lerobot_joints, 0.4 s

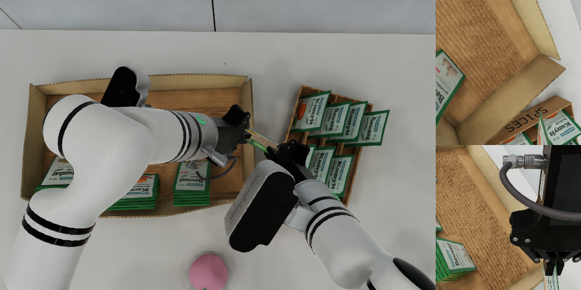R joints 42 106 -115 -103 -156 -80 173, 438 -61 194, 57 24 -79, 77 -48 41, 2. L joints -71 -118 71 53 146 86 -261, 464 -16 197, 21 -42 -88, 77 -49 42, 3. Camera 306 -3 863, 21 3 -98, 2 -100 -3
{"right_j1.pos": 42.2, "right_j2.pos": 105.8, "right_j3.pos": -114.9, "right_j4.pos": -102.7, "right_j5.pos": -155.9, "right_j6.pos": -80.3, "right_j7.pos": 173.5, "right_grip.pos": 3, "left_j1.pos": -70.6, "left_j2.pos": -117.5, "left_j3.pos": 70.6, "left_j4.pos": 52.5, "left_j5.pos": 146.1, "left_j6.pos": 85.5, "left_j7.pos": -261.4, "left_grip.pos": 6}

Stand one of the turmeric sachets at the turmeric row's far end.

{"right_j1.pos": 41.7, "right_j2.pos": 105.8, "right_j3.pos": -115.2, "right_j4.pos": -103.2, "right_j5.pos": -156.5, "right_j6.pos": -80.1, "right_j7.pos": 173.5, "right_grip.pos": 27, "left_j1.pos": -70.8, "left_j2.pos": -117.5, "left_j3.pos": 70.6, "left_j4.pos": 52.3, "left_j5.pos": 146.1, "left_j6.pos": 85.5, "left_j7.pos": -261.4, "left_grip.pos": 0}
